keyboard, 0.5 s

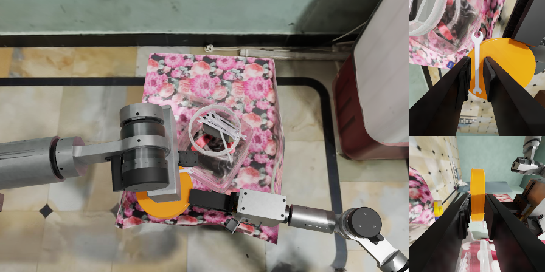R -34 701 100, -98 2 18, -2 -100 1, 19. L -83 680 152, 0 100 1, 9 1 -100, 17. Camera 917, -3 95 31, 100 3 0

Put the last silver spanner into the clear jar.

R> d1 f1 w1 x19 L> d1 r1 s1 x16
